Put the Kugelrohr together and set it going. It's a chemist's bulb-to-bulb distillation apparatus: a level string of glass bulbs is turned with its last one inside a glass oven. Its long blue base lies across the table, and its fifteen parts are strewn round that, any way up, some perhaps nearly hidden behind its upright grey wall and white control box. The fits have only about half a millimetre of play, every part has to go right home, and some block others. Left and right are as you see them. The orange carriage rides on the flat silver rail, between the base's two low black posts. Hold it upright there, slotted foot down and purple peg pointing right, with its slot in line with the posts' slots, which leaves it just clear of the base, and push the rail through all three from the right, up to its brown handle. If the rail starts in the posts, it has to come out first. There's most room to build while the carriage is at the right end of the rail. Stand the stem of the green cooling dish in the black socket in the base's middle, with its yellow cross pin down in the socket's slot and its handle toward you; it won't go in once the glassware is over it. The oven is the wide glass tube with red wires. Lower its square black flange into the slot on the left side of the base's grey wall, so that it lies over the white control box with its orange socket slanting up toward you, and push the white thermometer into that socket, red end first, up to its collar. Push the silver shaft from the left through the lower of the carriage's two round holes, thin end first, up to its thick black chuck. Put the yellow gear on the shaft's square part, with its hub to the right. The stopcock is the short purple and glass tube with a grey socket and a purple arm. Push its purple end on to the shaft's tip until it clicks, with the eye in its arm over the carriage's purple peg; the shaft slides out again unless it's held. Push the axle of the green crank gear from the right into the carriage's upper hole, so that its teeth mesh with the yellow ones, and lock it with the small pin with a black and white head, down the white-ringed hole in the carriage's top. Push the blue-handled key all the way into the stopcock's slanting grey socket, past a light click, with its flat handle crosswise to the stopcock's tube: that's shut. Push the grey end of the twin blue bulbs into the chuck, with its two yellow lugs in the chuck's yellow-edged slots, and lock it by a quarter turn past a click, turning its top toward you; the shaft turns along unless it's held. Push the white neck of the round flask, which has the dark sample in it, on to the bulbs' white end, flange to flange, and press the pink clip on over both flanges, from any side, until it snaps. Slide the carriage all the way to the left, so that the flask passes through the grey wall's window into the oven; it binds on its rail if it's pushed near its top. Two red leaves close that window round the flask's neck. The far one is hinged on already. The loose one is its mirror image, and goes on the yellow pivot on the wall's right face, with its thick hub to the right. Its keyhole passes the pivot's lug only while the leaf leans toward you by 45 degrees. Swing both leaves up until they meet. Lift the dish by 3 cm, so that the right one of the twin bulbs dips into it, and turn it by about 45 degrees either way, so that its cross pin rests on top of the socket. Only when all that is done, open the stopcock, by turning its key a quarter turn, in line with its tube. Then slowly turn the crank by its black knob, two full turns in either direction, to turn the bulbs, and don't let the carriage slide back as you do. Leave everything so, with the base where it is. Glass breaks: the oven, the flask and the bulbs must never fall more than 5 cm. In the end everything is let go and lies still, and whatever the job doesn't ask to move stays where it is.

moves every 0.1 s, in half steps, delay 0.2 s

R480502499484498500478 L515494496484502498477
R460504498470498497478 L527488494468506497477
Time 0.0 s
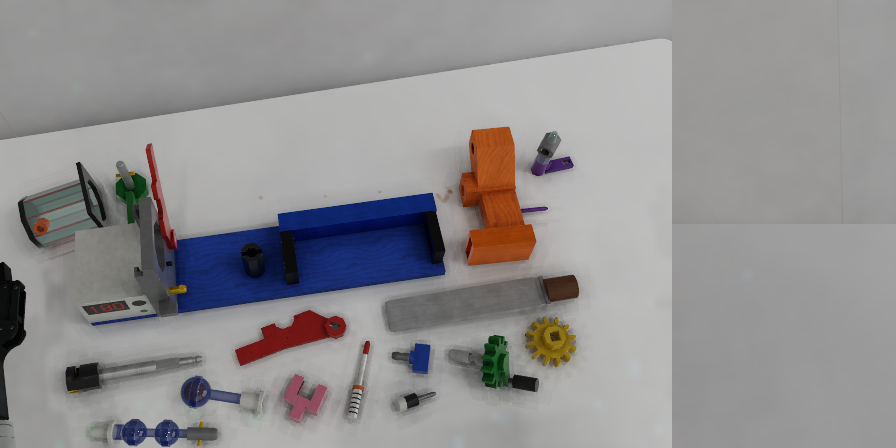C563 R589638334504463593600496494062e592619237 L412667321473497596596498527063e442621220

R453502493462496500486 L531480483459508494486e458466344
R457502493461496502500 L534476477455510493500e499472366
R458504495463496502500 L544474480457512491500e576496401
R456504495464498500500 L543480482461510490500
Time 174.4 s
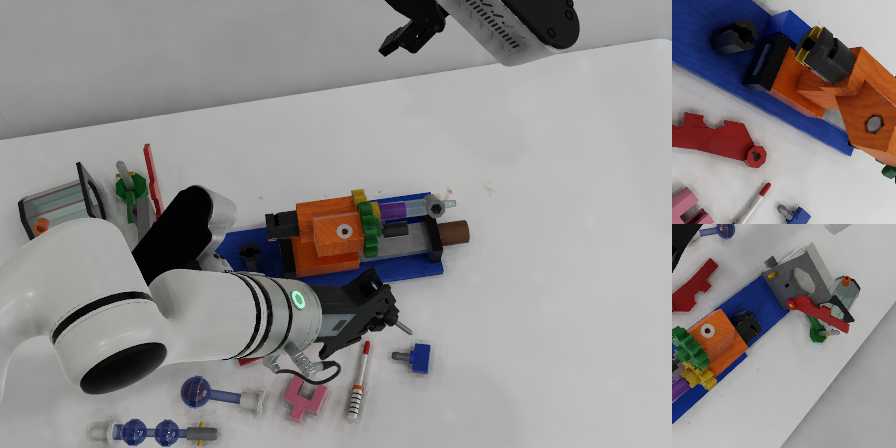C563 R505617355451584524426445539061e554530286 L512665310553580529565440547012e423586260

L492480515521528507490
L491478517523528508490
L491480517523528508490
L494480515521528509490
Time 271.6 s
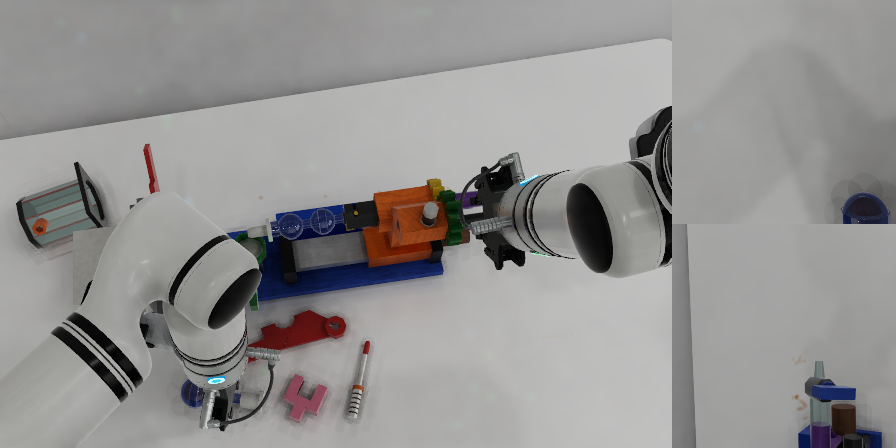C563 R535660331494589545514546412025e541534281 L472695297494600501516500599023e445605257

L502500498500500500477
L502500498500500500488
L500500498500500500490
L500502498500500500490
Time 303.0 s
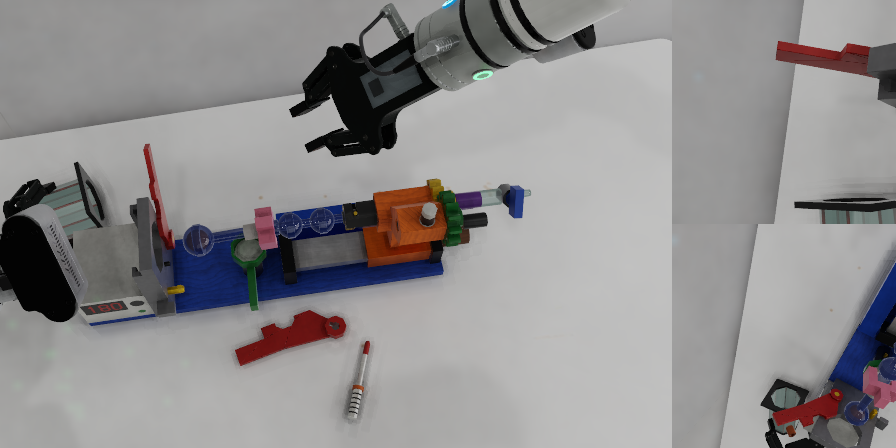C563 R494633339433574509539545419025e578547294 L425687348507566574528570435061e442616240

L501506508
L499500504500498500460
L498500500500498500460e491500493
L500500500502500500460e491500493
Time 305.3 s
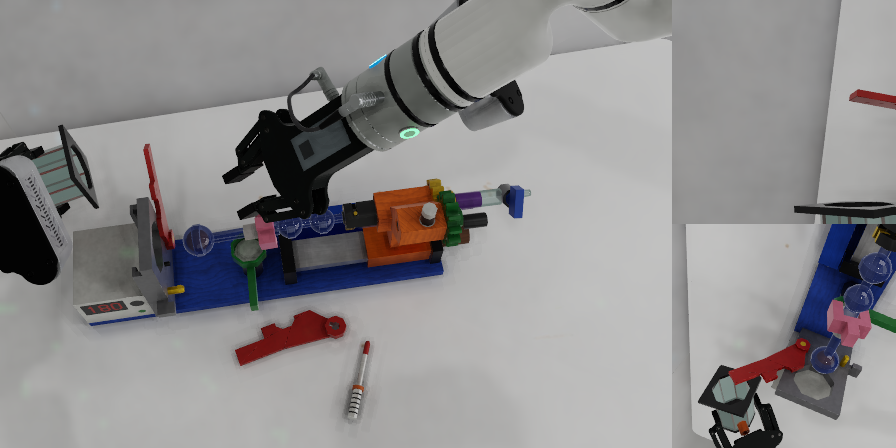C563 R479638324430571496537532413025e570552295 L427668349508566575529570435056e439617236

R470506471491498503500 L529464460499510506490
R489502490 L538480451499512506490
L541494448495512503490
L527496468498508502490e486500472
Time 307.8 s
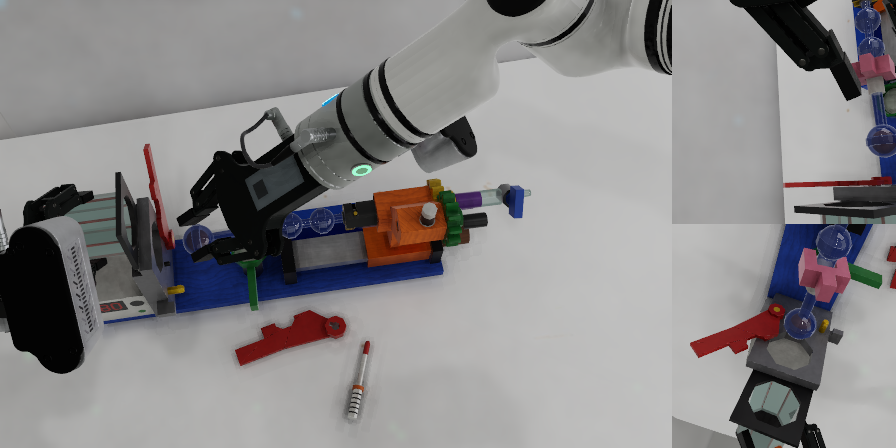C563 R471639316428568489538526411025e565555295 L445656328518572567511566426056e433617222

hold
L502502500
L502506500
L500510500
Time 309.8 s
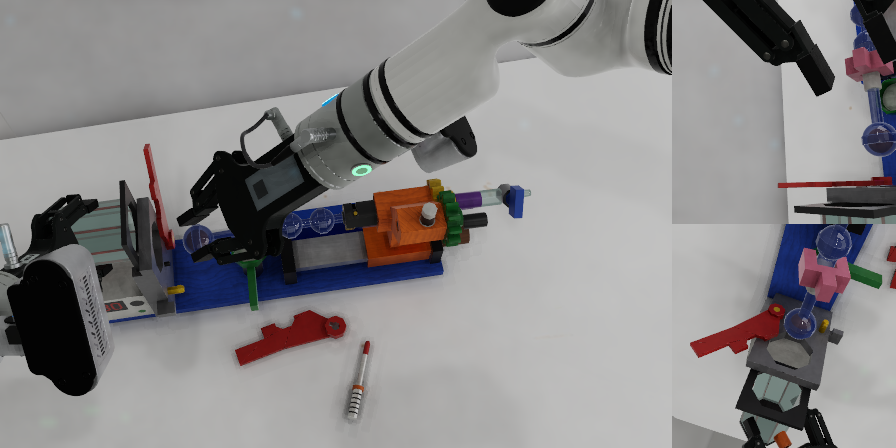C563 R471639316428568489538526411025e565555295 L445660328517568572510571431056e434618216

L500508498
L498514498498500502490
L498510498
L498512498
L498516498
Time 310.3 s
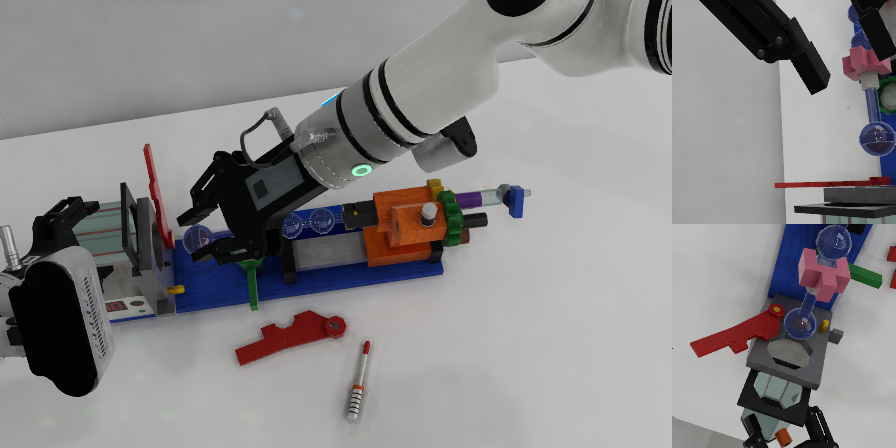C563 R471639316428568489538526411025e565555295 L445661328517568572510571430056e434618216

L498514498
L498514498
L498518498e492496497
L498516498e490496496
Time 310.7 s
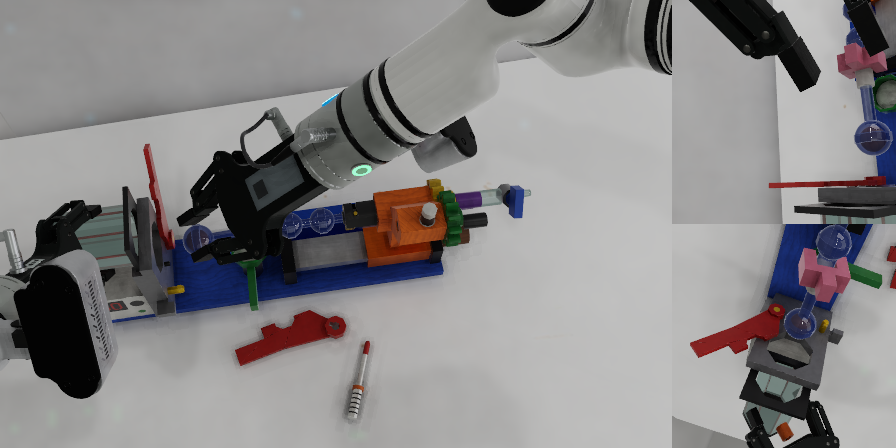C563 R471639316428568489538526411025e565555295 L445663328517568571510571430056e434618216

L498514498
L498516498
L498514498
L498514498
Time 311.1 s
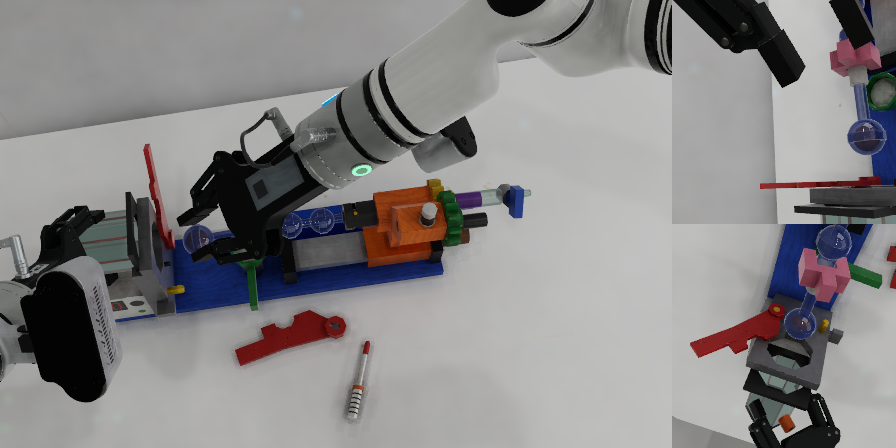C563 R471639316428568489538526411025e565555295 L445666328517568571510571430056e434618215

L498516498
L498514498
L498514498
L498516498
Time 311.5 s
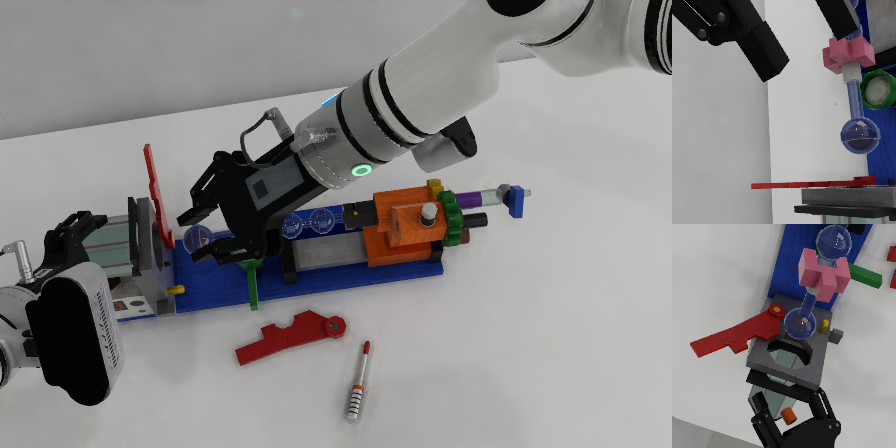C563 R471639316428568489538526411025e565555295 L445668328517568571510571430056e434618215

L499514496
L499514496e490496498
L499518496e490494498
L497512495
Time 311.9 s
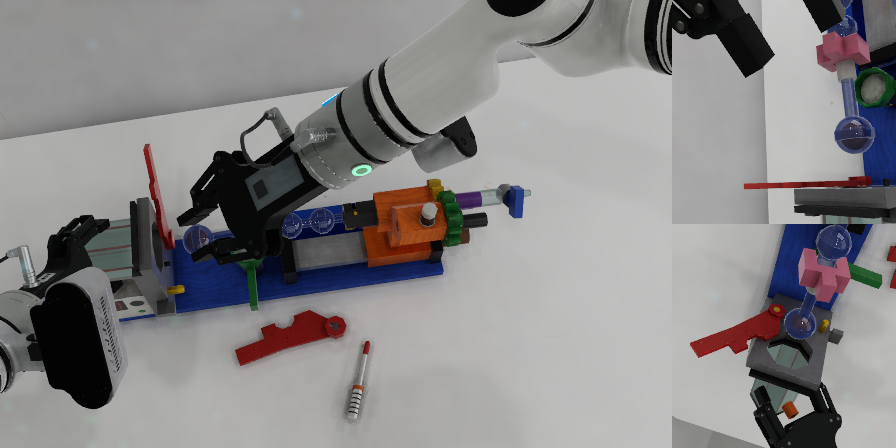C563 R471639316428568489538526411025e565555295 L445670328517568571510571430056e435618214

L499506496
L499506496
L499506496
L499506496
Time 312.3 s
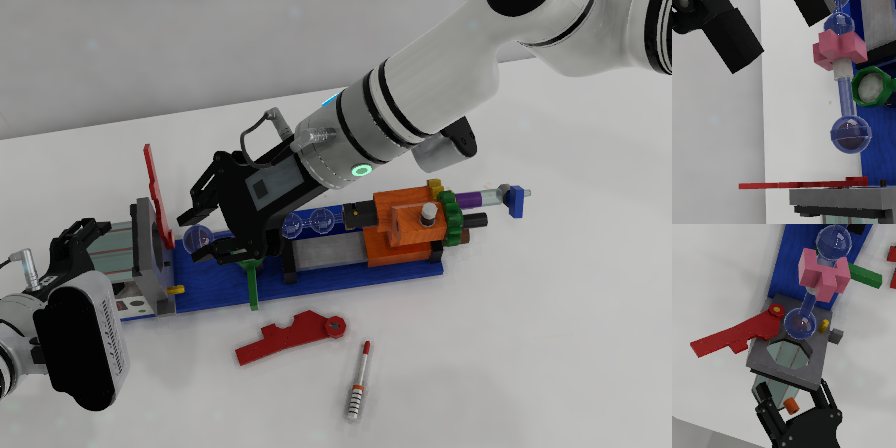C563 R471639316428568489538526411025e565555295 L445672328517568572510571430056e433618214

L499506496
L499506496
L499504496
L498502498
L498498498
L498498498498502500514
L498500498498502500507
L498500498500500500505
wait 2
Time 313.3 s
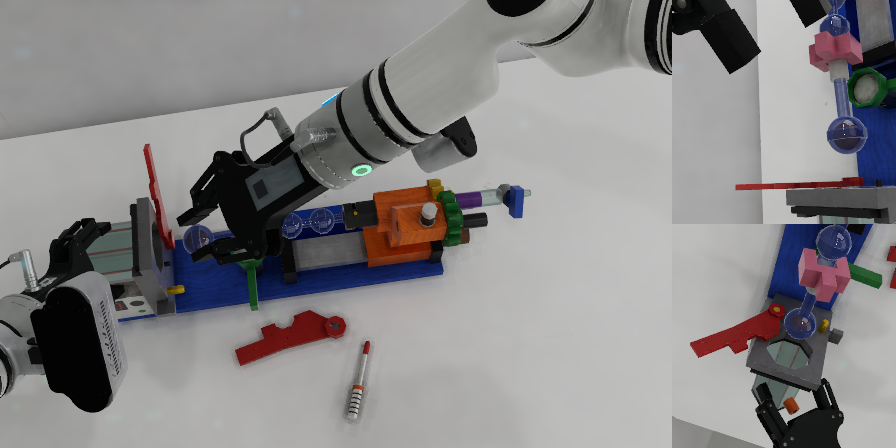C563 R471639316428568489538526411025e565555295 L445672327518568571510570430060e433617214

hold
L495476479
L491454456
L507464453499512508460
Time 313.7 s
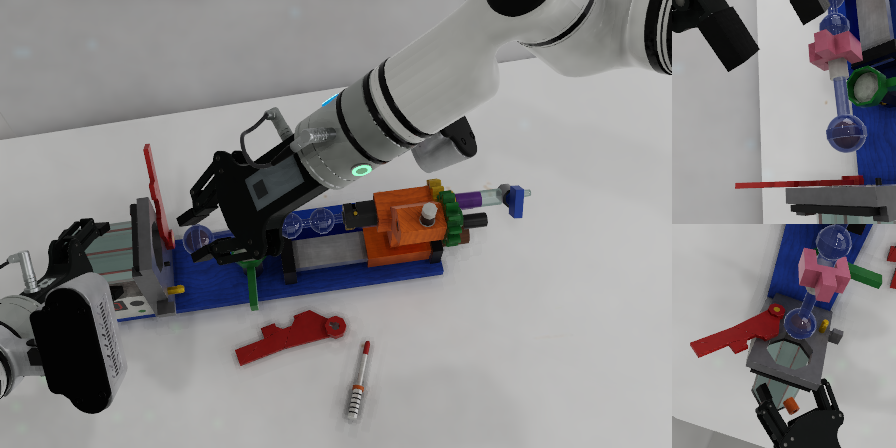C563 R471639316428568489538526411025e565555295 L445671326517568571510571430061e432617213

L529482460496526515460
L545492471495532517469
L546494479497532520488
L549496481497532518500
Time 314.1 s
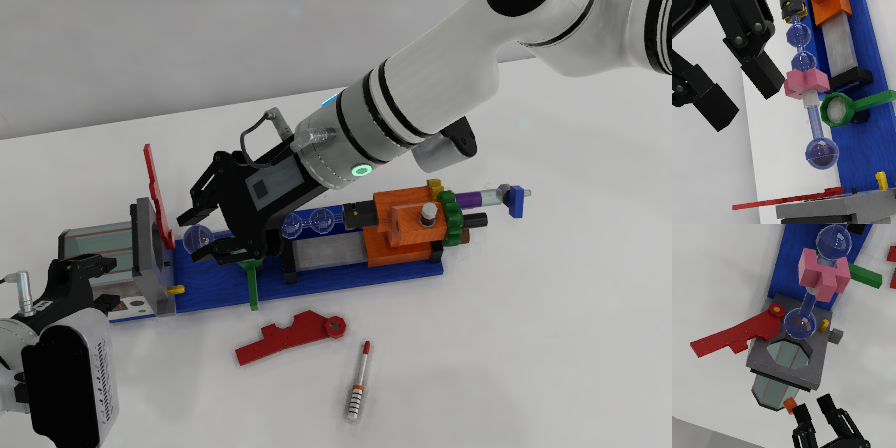C563 R471639316428568489538526411025e565555295 L449665318521571567496569428026e429615208

L547496481497532518500
L547496481497532518500
L549494483499532518500
L549494483499532520500e497498532
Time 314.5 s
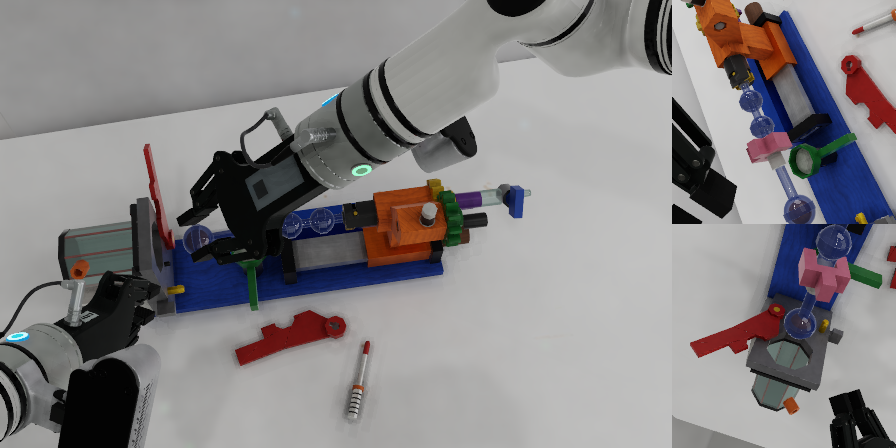C563 R471639316428568489538526411025e565555295 L459665313526576559471565430019e425613212

L549496483497532520500
L551496484497532518500
L549498485497532518500
L547502487497532518500
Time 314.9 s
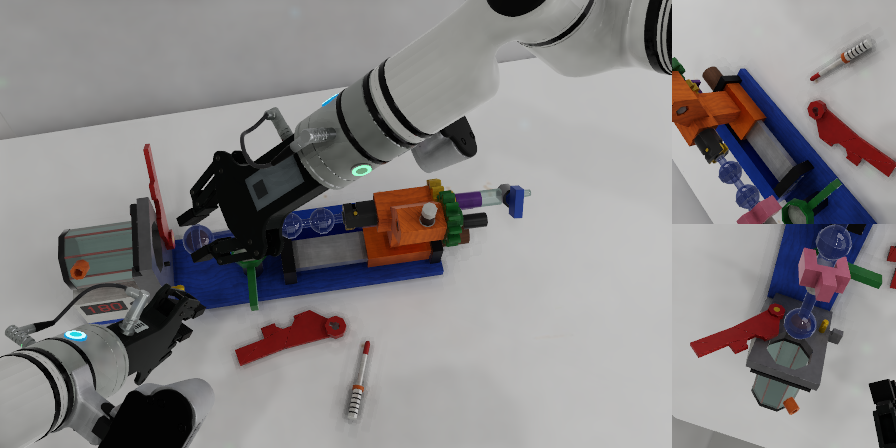C563 R471639316428568489538526411025e565555295 L469665308528581551447558438019e424612219

L546502489497532518500
L544506491497532520500
L544508493497532520500
L543510495497532518500
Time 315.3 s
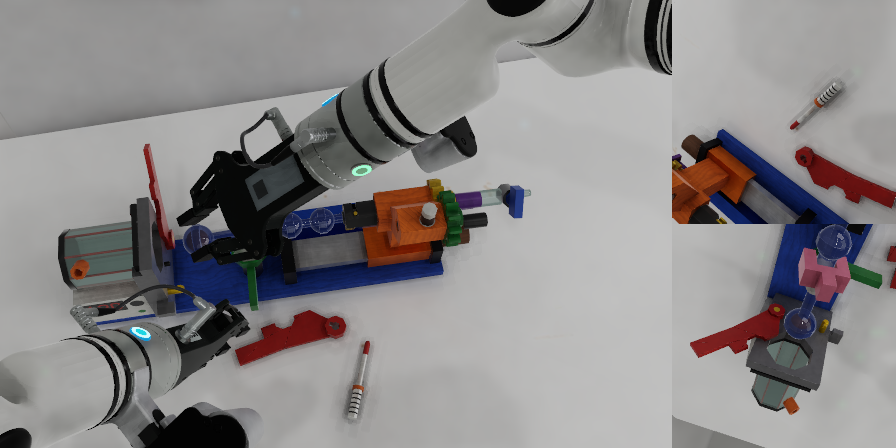C563 R471639316428568489538526411025e565555295 L478667305528587542426547451019e424610229

L543510495497530518500
L543512495497530520500
L545512495497532520500
L543512495497532518500
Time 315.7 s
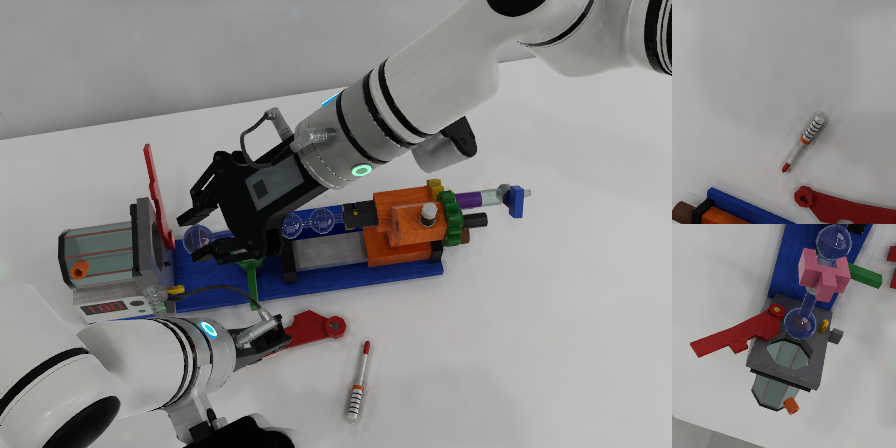C563 R471639316428568489538526411025e565555295 L486670302523591533412534468019e428608241

L545512495497532518500e547494548
L546514493497532518500e553492547
L548514491495532517500
L542512492495528517500
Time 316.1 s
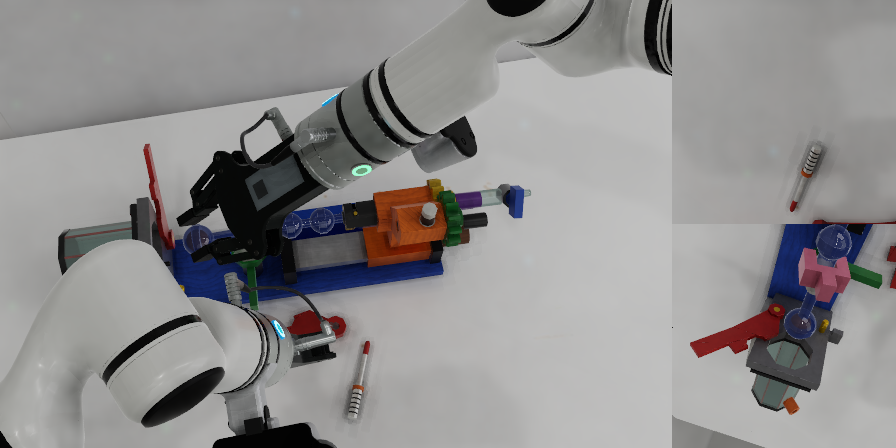C563 R471639316428568489538526411025e565555295 L494673301517595526403520489019e436606252

L537508494498524514500
L531508493498520512500
L519504495499510506500
L519502497499508504500
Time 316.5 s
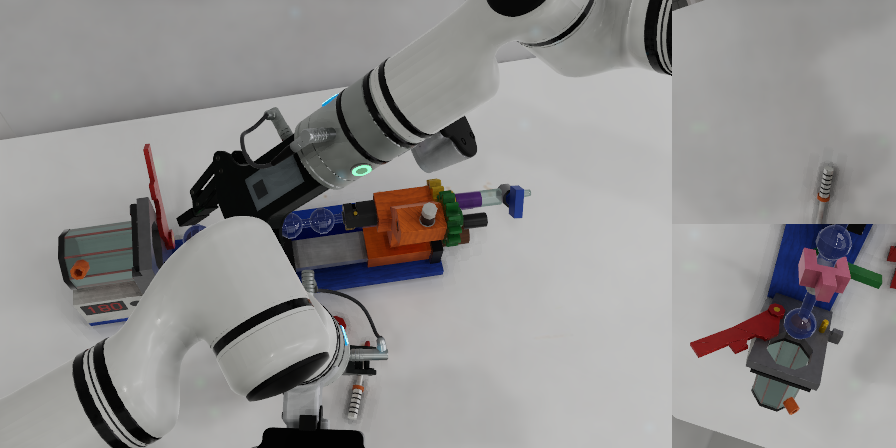C563 R471639316428568489538526411025e565555295 L501676299509597521401508507019e445603260

L517504497497510506500e515478523
L519504495497512506500e516474527
L516502500499512506500
L514504500499510506500
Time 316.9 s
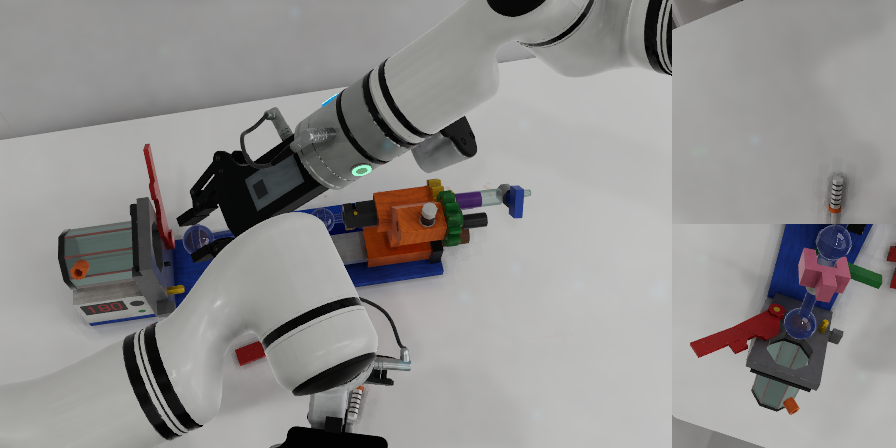C563 R471639316428568489538526411025e565555295 L504677298506598519401503515019e449601263

L517504497499510504500
L513502496500506502500
L509500497e505490509
L504500499e501490506
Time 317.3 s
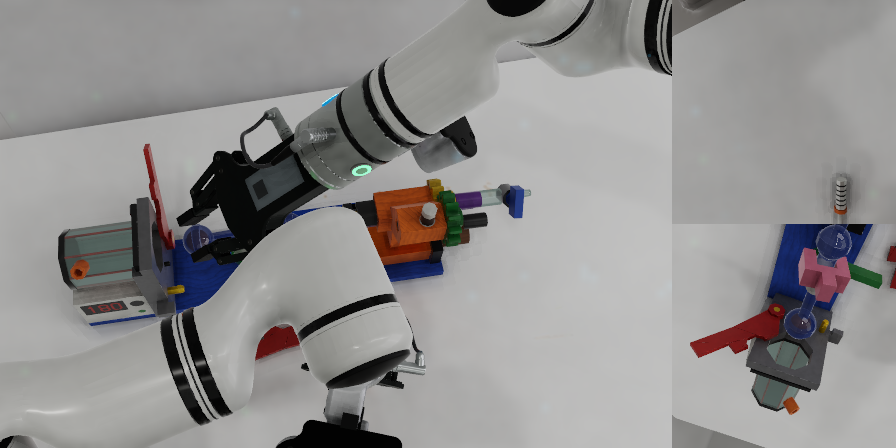C563 R471639316428568489538526411025e565555295 L506678298503598518402499521019e453599266

hold
hold
hold
hold
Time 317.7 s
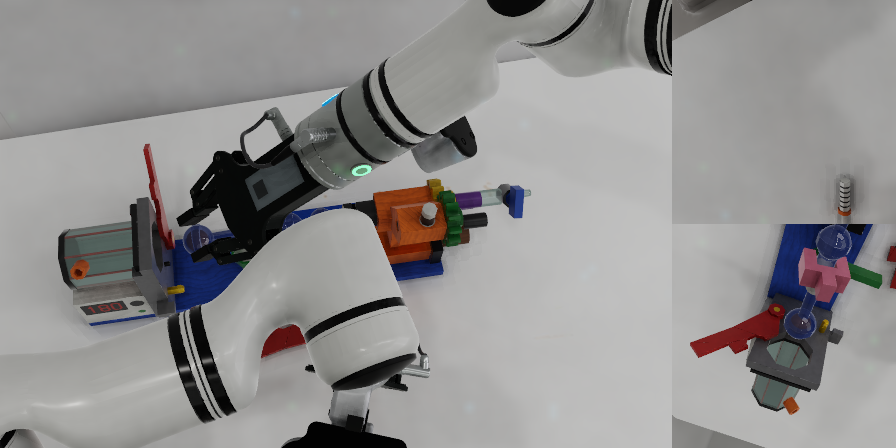C563 R471639316428568489538526411025e565555295 L506678298503598518402499522019e453598266

L500528488
L497550479502502500500
L494554473
L499534482
L501530492
L502530500502500498500e498496502
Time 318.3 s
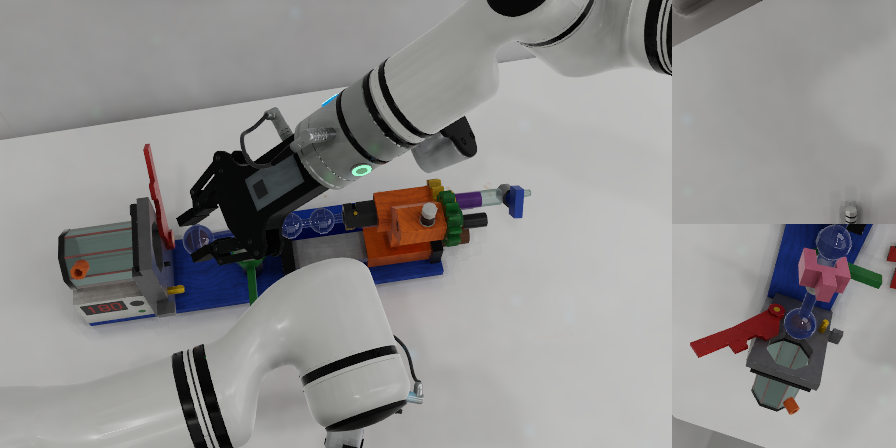C563 R471639316428568489538526411025e565555295 L505686295503598519403499523019e452601264

L502528500e497492506
L499520504
L499516504
L500514500
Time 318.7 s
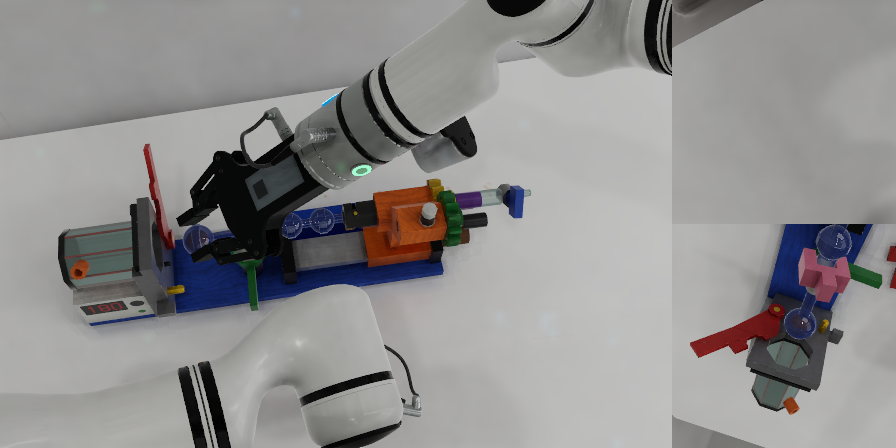C563 R471639316428568489538526411025e565555295 L506692294504598520403499523019e452602263

L502514498
L502516500e505492507
L502516500e505490509
L501506504
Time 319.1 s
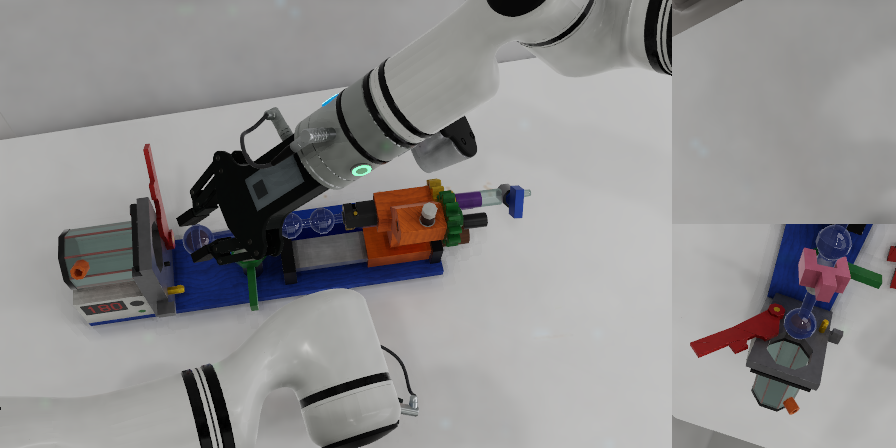C563 R471639316428568489538526411025e565555295 L506695294504598520403499522019e452602263

L500502502500500500481
L500500500500500500481
L500500500500500500491
L500500500500500500493
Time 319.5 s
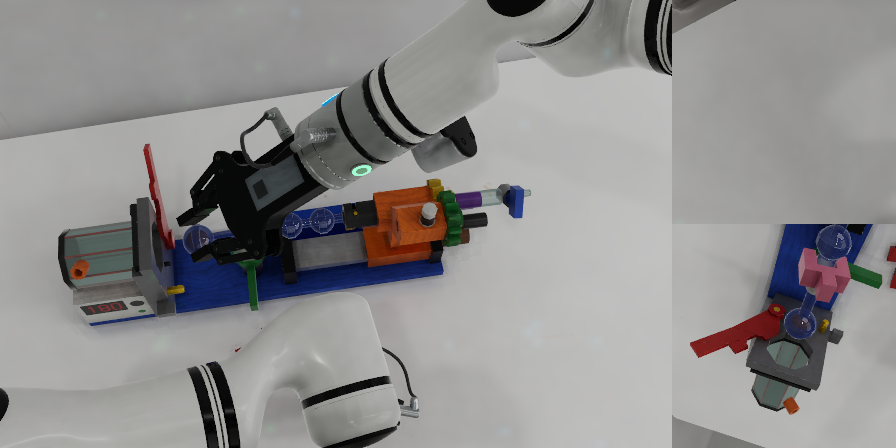C563 R471639316428568489538526411025e565555295 L506696295504598520403499523008e453601264

L500500500500500500493
L500500500500500500493
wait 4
L498468500
L498438500
L471444502500496500493
L441464499500492500493
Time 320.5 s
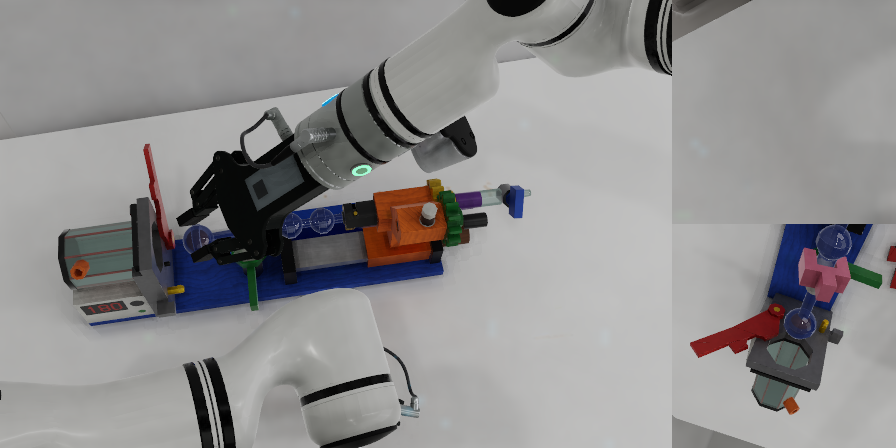C563 R471639316428568489538526411025e565555295 L506692294504598519403500523008e451600264

L438480496500492502493
L438490496500492502493
L432498495498490500493
L426500496498488500493
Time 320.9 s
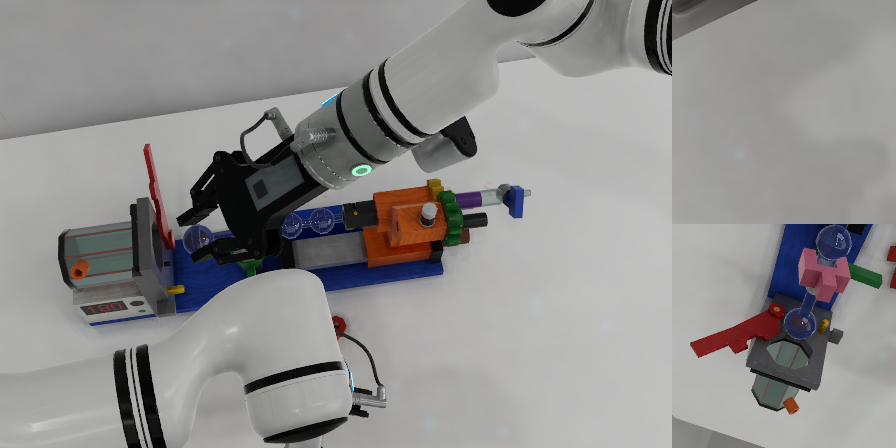C563 R471639316428568489538526411025e565555295 L497685294503598520402499519008e442596264

L426500496500488500493
L426500494500488500493
L428500495500490500493
L430500495500490500492
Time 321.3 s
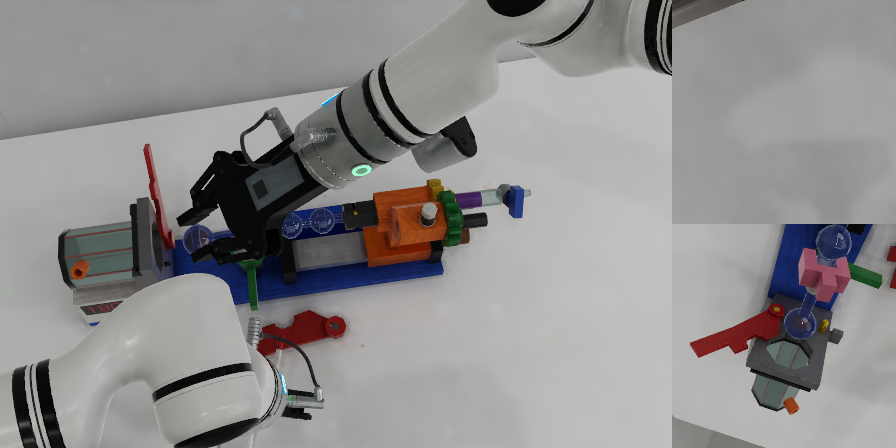C563 R471639316428568489538526411025e565555295 L483685293502598519401500512008e431595260

L434502494500490500492
L444504495500492500492
L456504497498494500492
L474512498
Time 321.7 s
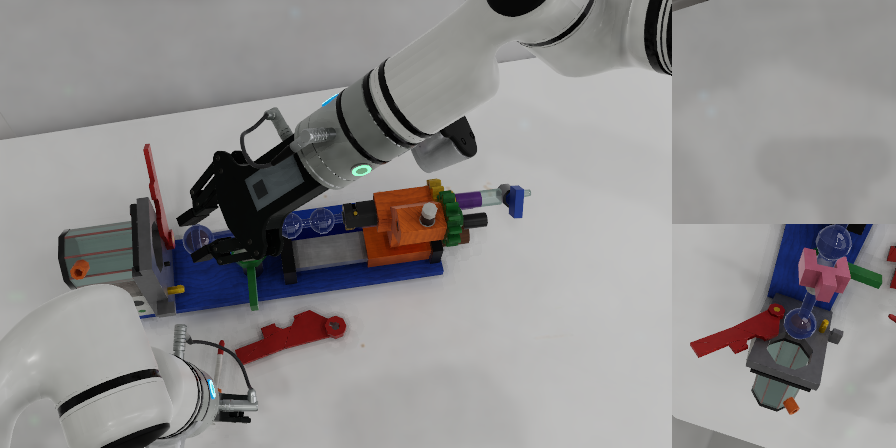C563 R471639316428568489538526411025e565555295 L471685292501598519400500506008e422593254

L488520500e500518484
L496522499e504520486
L498518498500498500492
L498514500
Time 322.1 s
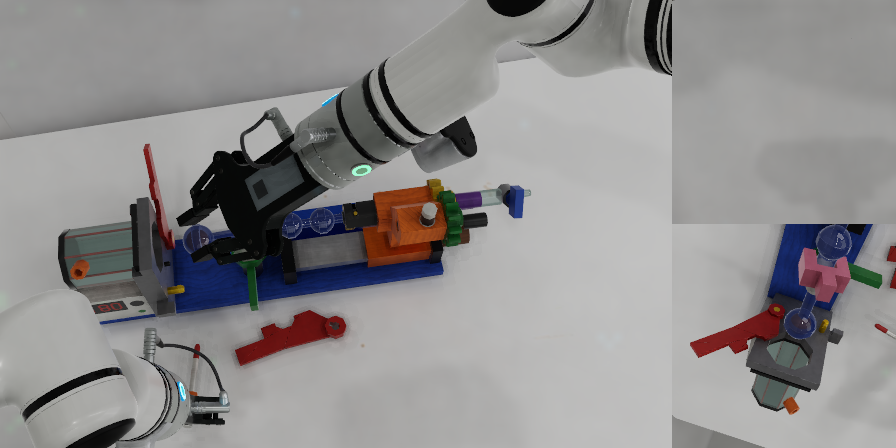C563 R471639316428568489538526411025e565555295 L465688291500598518400499503008e419593250

L498516498
L498516498
L498516498
L500510500
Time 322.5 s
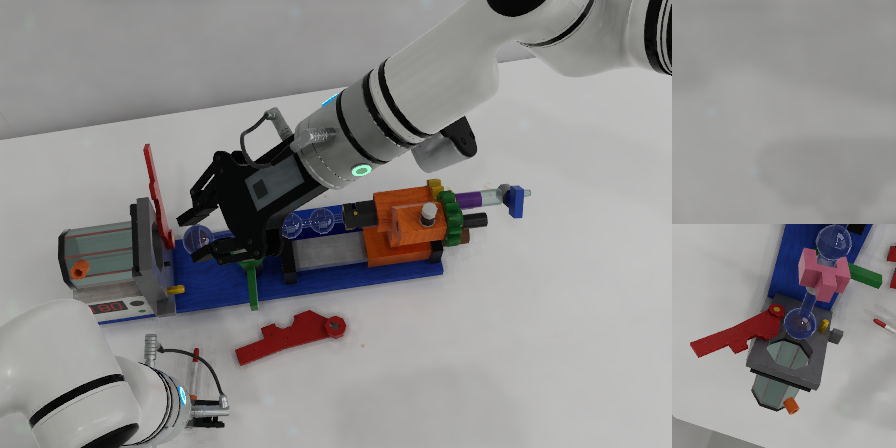C563 R471639316428568489538526411025e565555295 L464691291500598518400499503008e420595249

hold
hold
hold
hold
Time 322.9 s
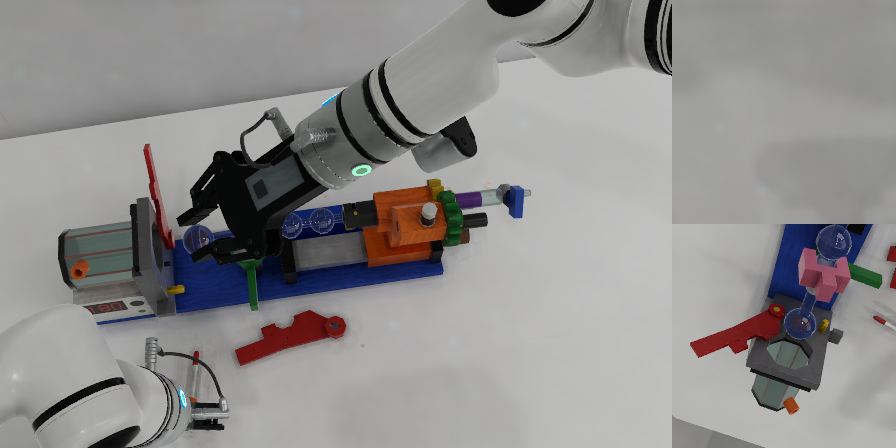C563 R471639316428568489538526411025e565555295 L464693291500598518400499503008e420596249

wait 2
L500504500
L500510500502498500492
L500514500
L500514498502500498492
L500510500
L498508498
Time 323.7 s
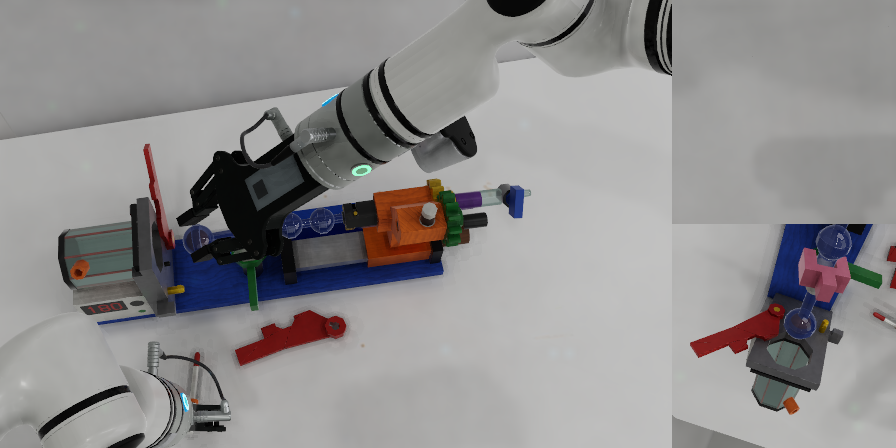C563 R471639316428568489538526411025e565555295 L464695292500598520400499502008e421597248

L500508500
L500508498
L500508498
L500500500
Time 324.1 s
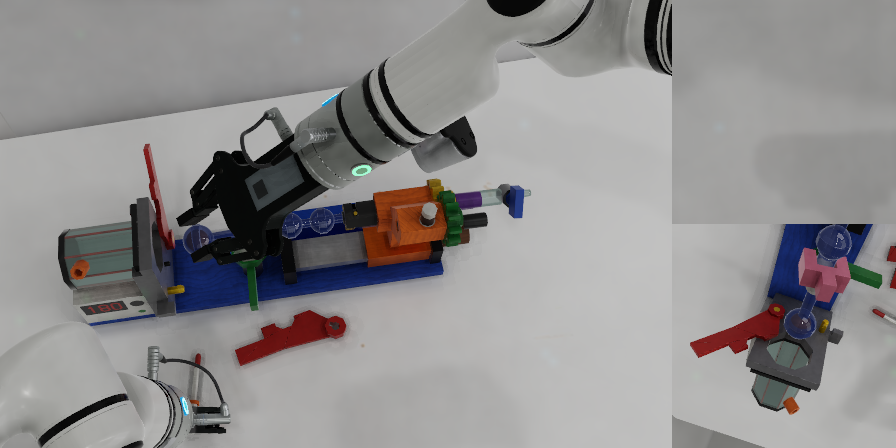C563 R471639316428568489538526411025e565555295 L464696292500598520400500502008e421598247

L500500500
L500498500
L500496498
hold
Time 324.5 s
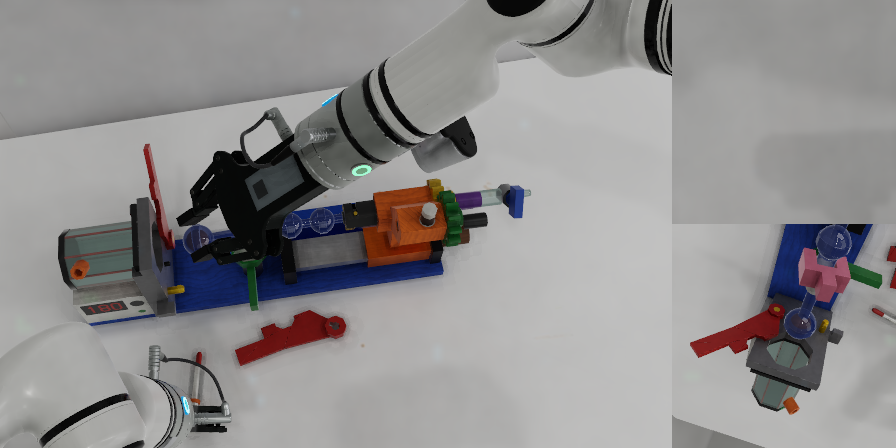C563 R471639316428568489538526411025e565555295 L464696292500598521400500502008e421598247

hold
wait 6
L500500500502500500514
L500500500502500500511
L499472492500500500508
